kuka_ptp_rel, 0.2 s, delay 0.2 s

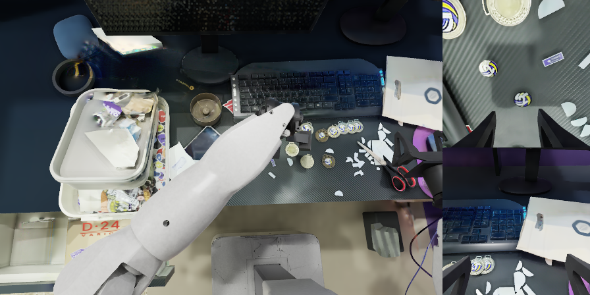R joints 30 -3 -3 127 -3 -26 1, 451 -250 135, 94 -1 -33, -1 -100 0, 89. L joints 25 35 -50 -105 -52 39 95, 468 101 43, 1 -1 -100, -98 18 -1, 39. Camera 302 230 714, 23 -4 -97, -4 -100 3

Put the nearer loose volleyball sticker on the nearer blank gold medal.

L: PTP_REL {A1 -0.59, A2 0.17, A3 0.06, A4 0.41, A5 0.18, A6 -0.25, A7 -0.99}
L: GRIP(38.4)
